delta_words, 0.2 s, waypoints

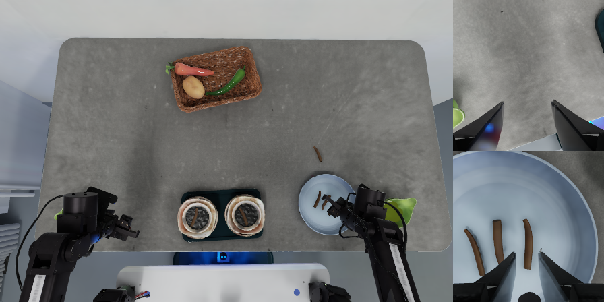R 367 808 -46, 10 99 14, 78 1 -63, 20. L -284 709 -56, 6 98 17, 94 0 -34, 44. Camera 853, 1 98 18, 100 -1 0

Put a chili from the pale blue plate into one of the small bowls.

R right 1 down 27 away 1 tipaway 0 open 1 L right 0 tipaway 0 open 1
